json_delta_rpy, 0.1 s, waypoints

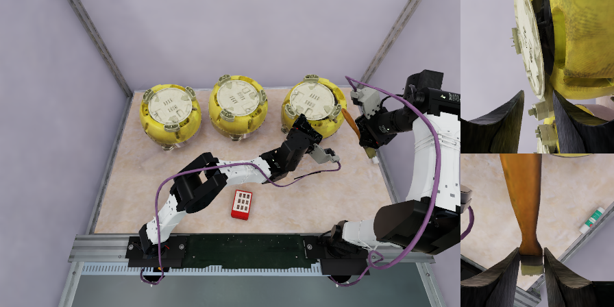R 274 -366 259, 43 24 -87, 64 -76 11, 24. L 386 -207 213, 83 -55 -9, -3 11 -99, 30. Camera -109 19 852, 50 3 -87, 1 -100 -4

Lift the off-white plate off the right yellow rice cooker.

{"right": {"position": {"x": 0.0, "y": 0.0, "z": 0.1}, "rotation": {"roll": -0.1, "pitch": -0.3, "yaw": 0.0}, "grip": 0.00}, "left": {"position": {"x": 6.8, "y": -4.7, "z": -0.9}, "rotation": {"roll": 0.2, "pitch": -0.1, "yaw": -0.3}}}
